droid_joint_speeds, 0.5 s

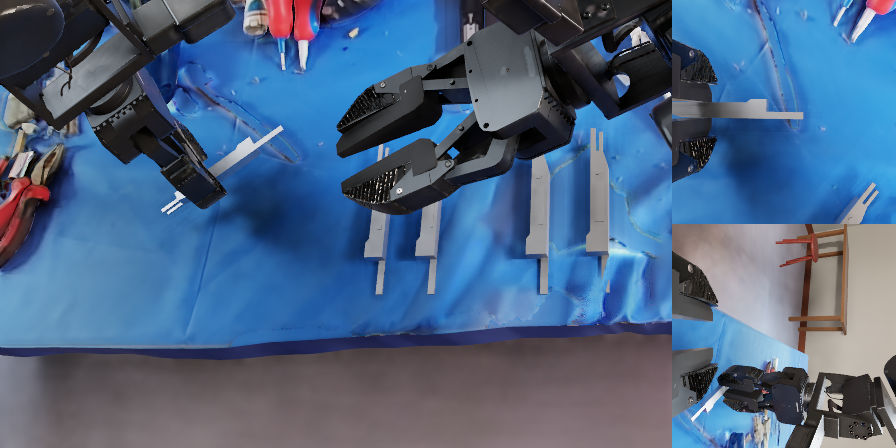R joints -45 -24 42 -78 -28 9 76, 445 60 152, -27 93 -25, 96 28 0, 25. L joints 79 142 69 -83 71 72 -25, 491 269 40, 0 0 -100, -78 -63 0, 14. Camera 157 -195 708, 36 40 -84, 16 -92 -36

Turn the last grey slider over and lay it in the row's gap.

[0.26, -0.02, -0.43, 0.19, -0.57, 0.08, 0.03, 0.69, 0.00, 0.00, 0.00, 0.00, 0.00, 0.00, 0.00, 1.00]
